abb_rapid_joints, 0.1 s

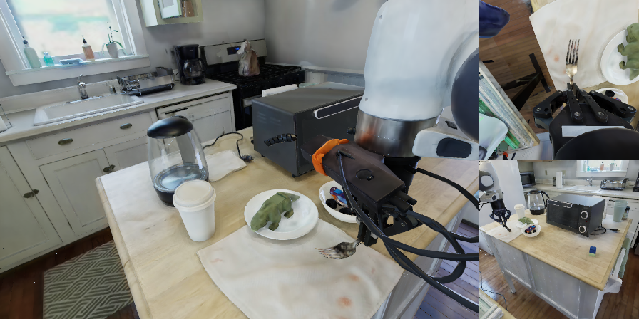R joints -6 0 24 -150 -2 150 128, 415 134 91, 0 0 -100, 95 -31 0, 11. Camera 297 468 413, 71 -52 -47, -62 -78 -8
MoveAbsJ [-5.9,0.4,23.6,-149.7,-1.7,149.7,128.3], vmax, fine, tool0;
g_MoveTo 10.8;

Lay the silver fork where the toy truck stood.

MoveAbsJ [-6.1,0.6,23.4,-149.5,-2.0,149.9,128.2], vmax, fine, tool0;
g_MoveTo 0.2;
